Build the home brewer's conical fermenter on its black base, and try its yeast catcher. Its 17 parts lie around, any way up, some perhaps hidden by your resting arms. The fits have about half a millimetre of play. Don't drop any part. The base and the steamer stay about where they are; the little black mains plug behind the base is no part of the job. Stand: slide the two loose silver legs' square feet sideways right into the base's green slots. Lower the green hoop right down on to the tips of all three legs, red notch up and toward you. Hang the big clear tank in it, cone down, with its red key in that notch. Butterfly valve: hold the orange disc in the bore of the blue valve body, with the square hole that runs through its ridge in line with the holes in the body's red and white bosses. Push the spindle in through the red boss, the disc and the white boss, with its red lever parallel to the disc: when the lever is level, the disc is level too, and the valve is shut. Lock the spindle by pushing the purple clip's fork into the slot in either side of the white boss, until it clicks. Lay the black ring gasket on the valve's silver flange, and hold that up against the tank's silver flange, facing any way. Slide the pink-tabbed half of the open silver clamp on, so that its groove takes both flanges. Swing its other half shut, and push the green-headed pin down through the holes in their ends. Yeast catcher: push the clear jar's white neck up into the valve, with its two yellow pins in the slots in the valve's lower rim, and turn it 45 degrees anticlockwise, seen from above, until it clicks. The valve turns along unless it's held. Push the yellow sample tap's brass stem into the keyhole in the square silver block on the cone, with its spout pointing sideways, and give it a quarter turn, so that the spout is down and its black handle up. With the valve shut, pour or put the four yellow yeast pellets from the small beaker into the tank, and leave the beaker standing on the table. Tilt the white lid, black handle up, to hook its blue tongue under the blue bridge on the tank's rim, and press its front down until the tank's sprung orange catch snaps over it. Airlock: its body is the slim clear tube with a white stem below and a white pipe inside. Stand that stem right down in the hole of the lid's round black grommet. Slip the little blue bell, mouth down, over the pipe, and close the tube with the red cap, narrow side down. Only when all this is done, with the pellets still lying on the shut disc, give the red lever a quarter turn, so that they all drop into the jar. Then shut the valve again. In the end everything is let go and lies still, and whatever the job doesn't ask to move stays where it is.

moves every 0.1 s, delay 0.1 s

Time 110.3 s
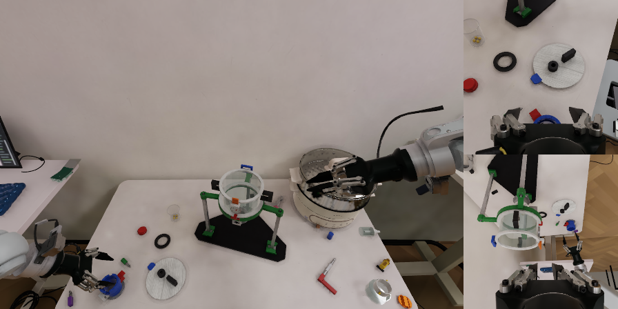C540 R540597336418553519478500403024e633557238 L400685322545587520541500409079e353565237

L488509492500497500500
L488510491499497500500
L489508493
L492506494500498500500
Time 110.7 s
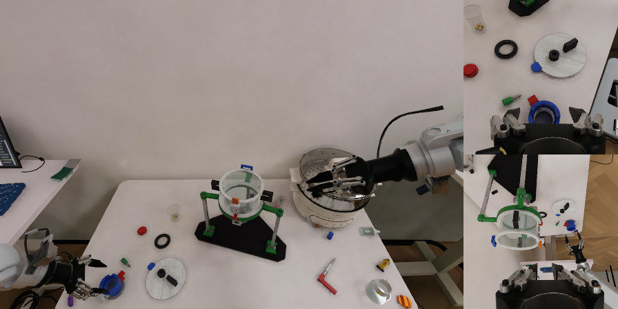C540 R540597336418553519478500403024e633557238 L396688319545587522544500410079e353565234

L492505496
L494504496500498500500
L494504497
L495504496500498500500
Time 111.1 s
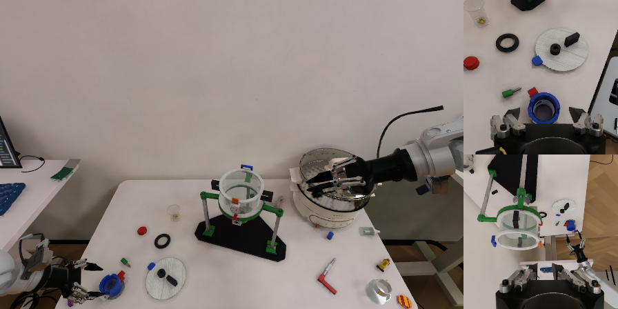C540 R540597336418553519478500403024e633557238 L393690318544587523546501411079e352565233

L495504496
L497503497
L499501499
hold
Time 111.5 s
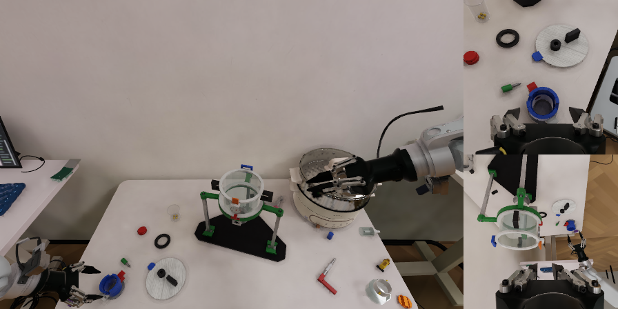C540 R540597336418553519478500403024e633557238 L392691317543587524547501412079e353565233

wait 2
L503507503
L505513505
L506515503
L504513502499501500500
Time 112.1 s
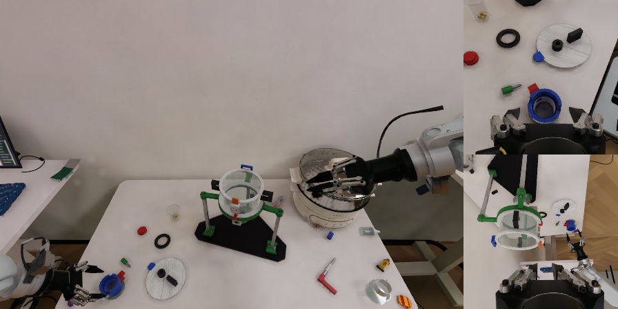C540 R540597336418553519478500403024e633557238 L393694319543587524547501412079e353565237

L504510501
L503508502
L503507501
L503507501
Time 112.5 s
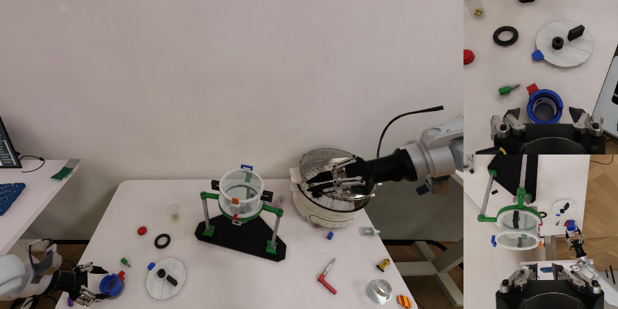C540 R540597336418553519478500403024e633557238 L395697319544587523547500412079e353566241

L503507501
L503506501
L502504501
L500502500
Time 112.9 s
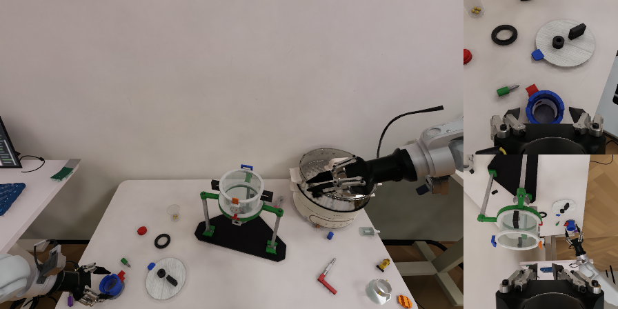C540 R540597336418553519478500403024e633557238 L396699320544587523547500411079e354566243

hold
hold
hold
L500500500500500500460
L500500500500500500460
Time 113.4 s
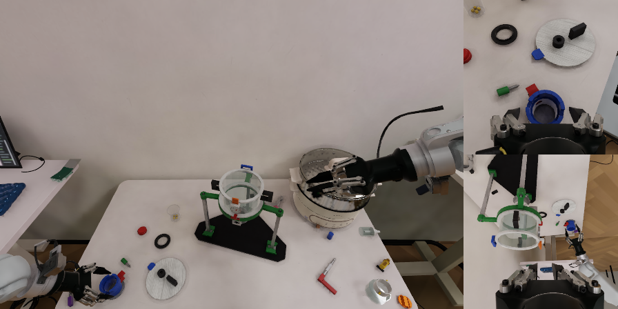C540 R540597336418553519478500403024e633557238 L396700320544587523547500411070e354566243

L501500500500500500460
L500500500500500500460
L500500500500500500460
L500500500500500500460
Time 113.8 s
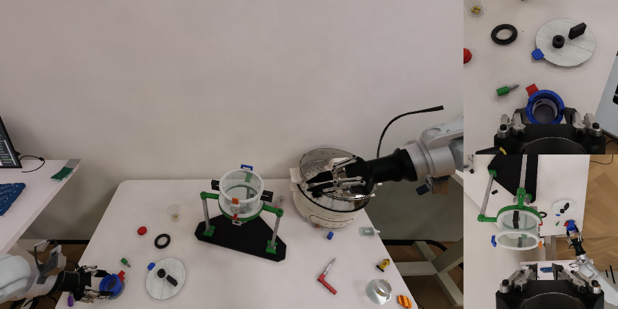C540 R540597336418553519478500403024e633557238 L396700320544587523547500412059e354566243

hold
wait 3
R494505497501500505540 L501485500
R488509495502501510540 L501470500
R492512494500501508540 L502474504
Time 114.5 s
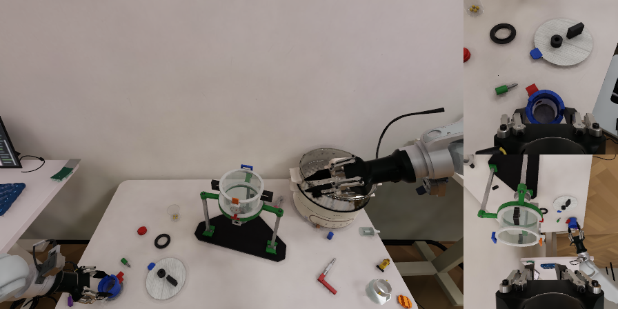C540 R537597336414547521477502403052e634558237 L395695318543588522547499412059e353566241

R492513494499501508533 L513476506498499494490
R489511495501502511521 L521473503494498490490
R492512494500501507511 L513479506497499493490
R492513493500501507500 L516482506496498492490
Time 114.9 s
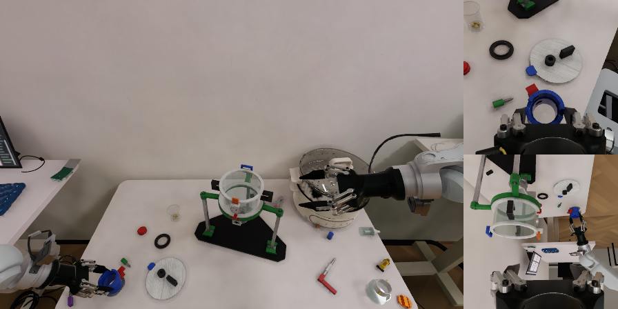C540 R534601334410537523475500403085e634561234 L401686319551584519548491413059e353565238

R488510494502501510500 L524480503492497488490
R492513493499501507500 L519484506495499491490
R491514494499501508500 L516487506495498492490
R488511495502501511500 L522484503492497489490
